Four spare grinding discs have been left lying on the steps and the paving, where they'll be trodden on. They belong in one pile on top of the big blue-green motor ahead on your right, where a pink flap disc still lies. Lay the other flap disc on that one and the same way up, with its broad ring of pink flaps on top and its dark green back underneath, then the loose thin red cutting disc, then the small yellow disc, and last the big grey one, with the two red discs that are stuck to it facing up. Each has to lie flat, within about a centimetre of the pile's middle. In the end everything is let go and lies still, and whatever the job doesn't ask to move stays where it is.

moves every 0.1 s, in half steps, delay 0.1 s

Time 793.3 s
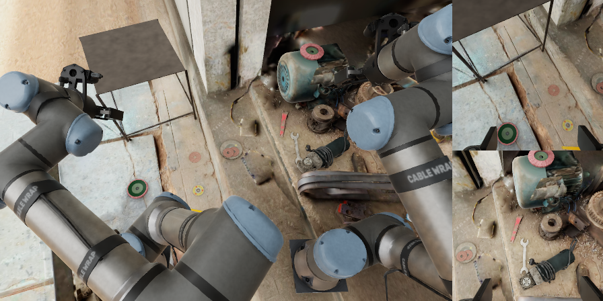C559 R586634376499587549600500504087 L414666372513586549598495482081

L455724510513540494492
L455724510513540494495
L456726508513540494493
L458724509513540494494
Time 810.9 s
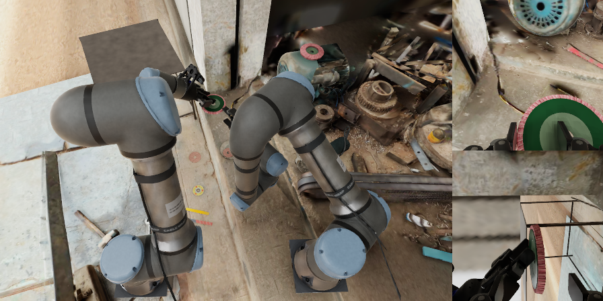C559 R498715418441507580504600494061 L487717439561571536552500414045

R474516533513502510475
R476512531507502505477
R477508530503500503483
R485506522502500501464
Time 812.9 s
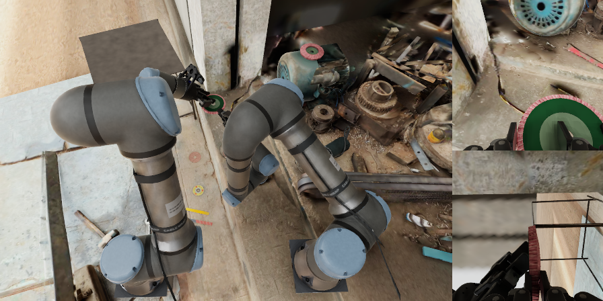C559 R494718423440498580498600501012 L487717439561571536552500414045

L501500498500500500506
L501500498500500500506
L501500498500500500506
L503500499500500500505
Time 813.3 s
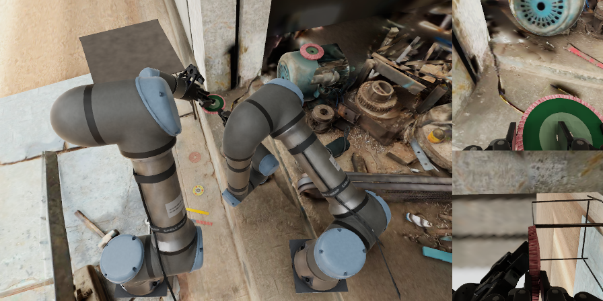C559 R494718423440498580498600501012 L487717439561571536552500414050

L502500501
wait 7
L500486500
L498472499
L493448495
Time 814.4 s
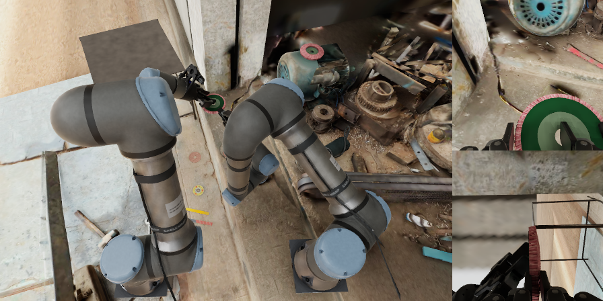C559 R494718424441498580498600502012 L487717439561571536552500414051

L489426491500498500500
R504498502497500490490 L468406472499494502500
R509496506497500481490 L449392456496490505500
R521486513491502459490 L425374431495486507500
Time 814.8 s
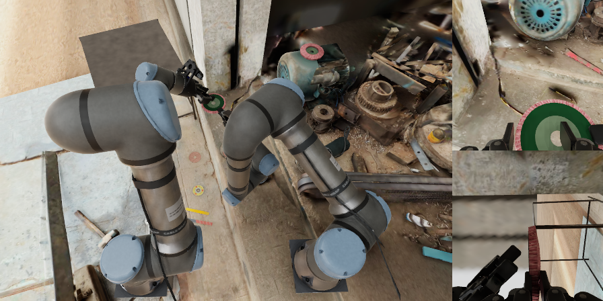C559 R494717424441498581499600502012 L485709437560571536552499415051

R530478521486502438490 L405362410493482508500
R544466529480502412490 L402350391492480510500
R557458536474502393490 L404342375492478510500
R568454540472502378490 L420338362491476511500
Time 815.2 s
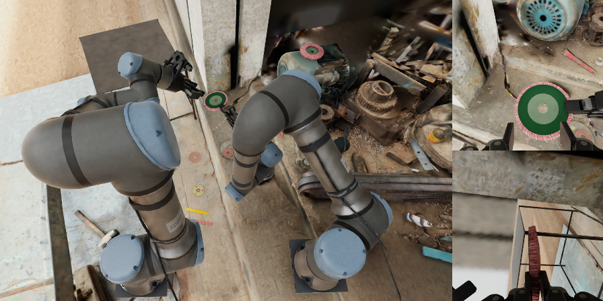C559 R497715427443516581522597496012 L475693428555574538558499419051

R577450540471502370490 L436334353489476511500
R581448539469500364490 L455334344489476511500
R586446539468500360490 L470334339490476509500
R587444542466500359490 L483336335492478510500
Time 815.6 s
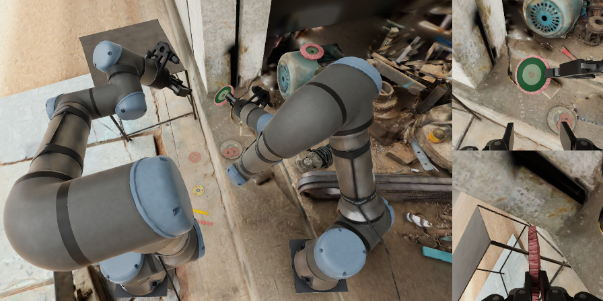C559 R504709432461549578565574486012 L467673411548578540566498425051

R587440542466500359490 L489336336492478510500
R585440541468500366490 L491334335492478510500
R583442540470498376490 L494334334491476511500
R589438547470496382490 L494338338492476510500
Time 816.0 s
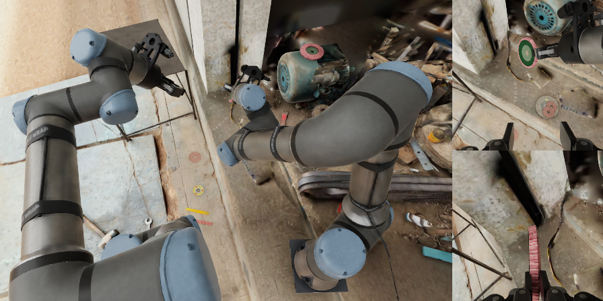C559 R513705438493571570593530478012 L465653392541581541573498431051

R592438555470494388490 L495342341492478510500
R606438569466492387490 L497358354492480510500
R619438580462492381490 L498370367493482508500
R631440592459490373490 L498390387493484506500
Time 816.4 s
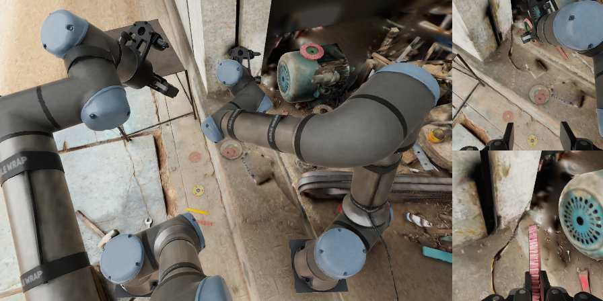C559 R524697444528574561596481480012 L464634373534584542579499438051

R637440599456490370490 L498408404495486507500
R633440599457490372490 L499430428496490505500
R629442597457490377490 L498448445497492503500
R615450588461492387490 L499466465
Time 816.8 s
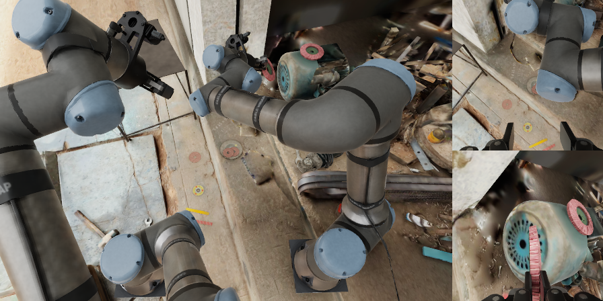C559 R540690456562559551573432490012 L464622361529586541582500443051

R606458580466492398490 L500478478
R589468568470492414490 L500488489
R576478559475494427490 L500494494
R576486557482494449490 L499496497
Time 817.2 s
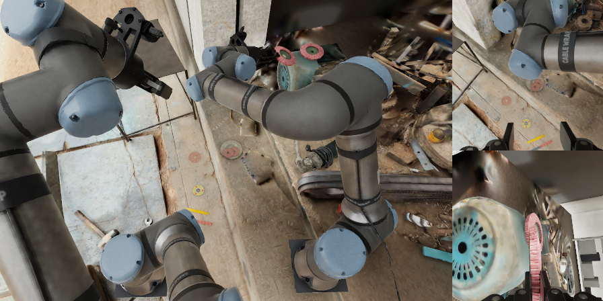C559 R554684465582534546537407504012 L464619358528587541583499445051

R581490556488496467490
R584496553492498482490
R585500552497500490490
R572504540
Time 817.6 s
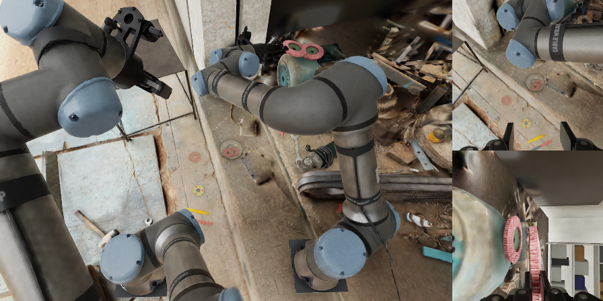C559 R563682472586523546521403510012 L464619358528587541583499445051

R559508530
R539508520
R523508512
R513506505
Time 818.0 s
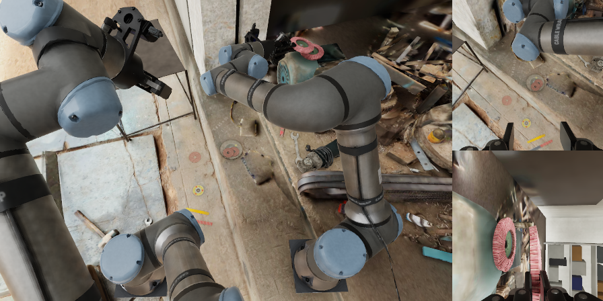C559 R570682477586522546520402510012 L464619358528587541583499445051

R506506502
R504506502
R502506501
R502506501
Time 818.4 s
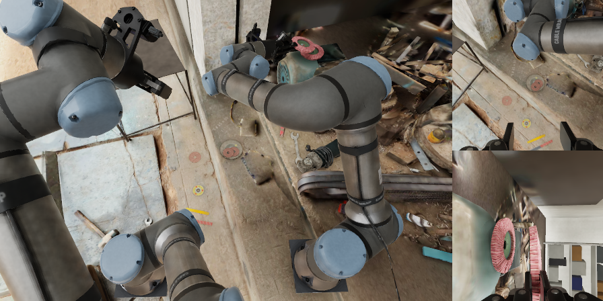C559 R571682477586522546520402510012 L464619358528587541583500445051

R500506500
R500506500
R500506500
R500506500
R500506500
R500504500
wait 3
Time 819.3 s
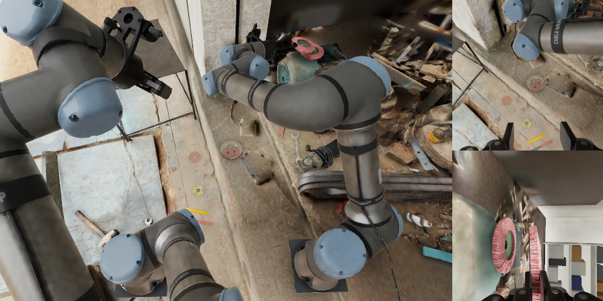C559 R572683477586522546519402510012 L464619358528587541583500445051

hold
R509502506497500501490
R519502512
R541506525496500505490
R560508539496500509490
R572512546495500511490
R579514551495500511490
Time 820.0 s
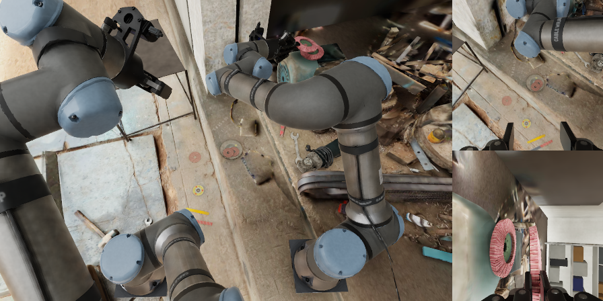C559 R576684480586524546521403512012 L464619358528587541583500445051

R571520548496500509490
R563528541497498507490
R548532530
R534534522
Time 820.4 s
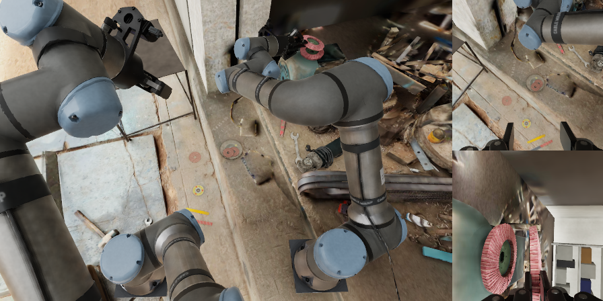C559 R584686485585528545525404514012 L464619358528587541583500445051

R520530515
R511524509
R505514504497500507514
R501504503493500512512
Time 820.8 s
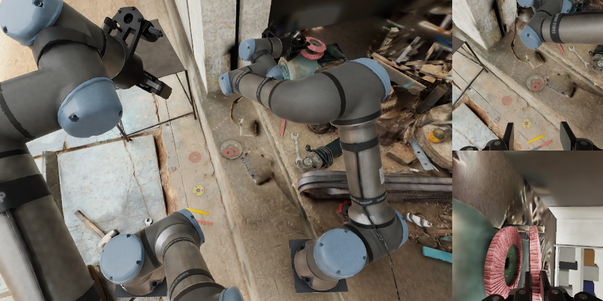C559 R587690487584529546525404514012 L464619358528587541583500445051

R500506500491500518516
R496510498488500523516
R494514498488500523515
R491518496488500523500
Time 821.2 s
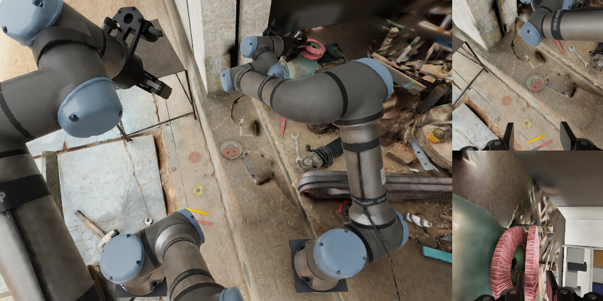C559 R588692487582536544531407518025 L464619358528587541583500445051

R482512491492500519500
R475508488495500513500
R472502484497500507500
R469498485
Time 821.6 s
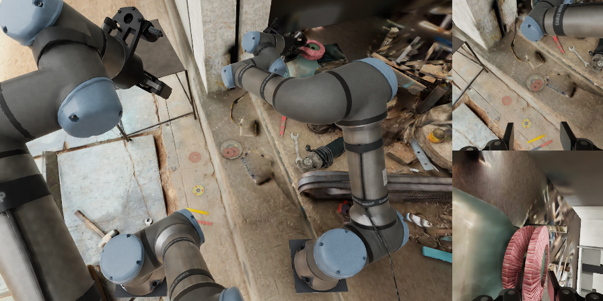C559 R586694487579544542538410522028 L464619358528587541583500445051

R475498488
R484496491
R490496494
R494496498
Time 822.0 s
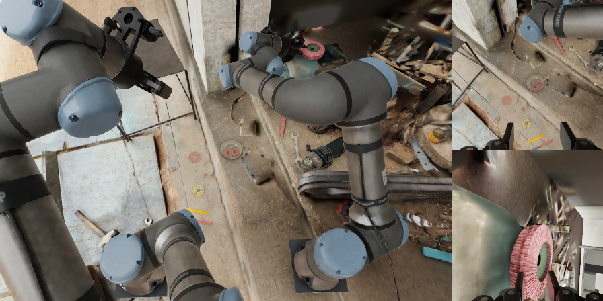C559 R583694485579545542539411522028 L464619358528587541583500445051

R496496498
R496496498
R496496498
R498496499
R498496499
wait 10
R489496495
R479490489
R448482473498502504500
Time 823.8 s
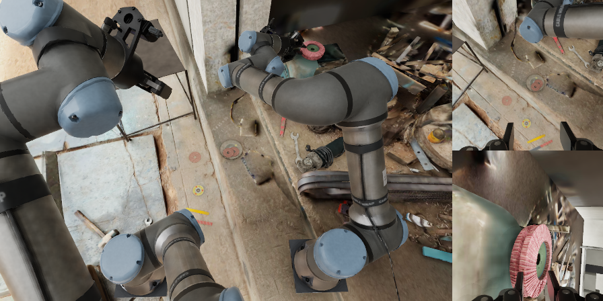C559 R582693485578545542540411522028 L464619358528587541583500445051

R423474460498502506500
R383474442496504516505
R352476427493506523505
R328492418490508530509
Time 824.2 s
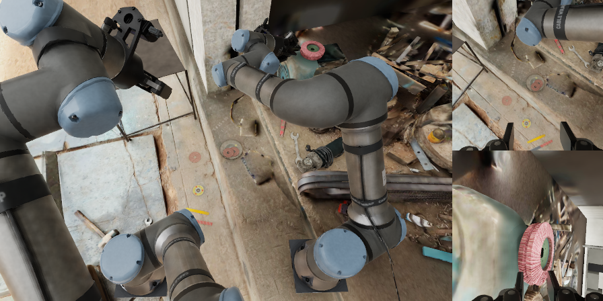C559 R574691480577548541542412523028 L464619358528587541583500445051

R313508407488510536509
R310538404487512538510
R310562404487512538507
R318588405485510537508
